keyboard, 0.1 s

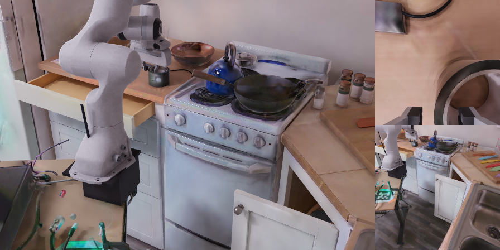R -163 802 1883, -3 100 -2, 84 2 -54, 36. Camera 856, 0 50 87, 100 0 0

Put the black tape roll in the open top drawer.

> f1 x1
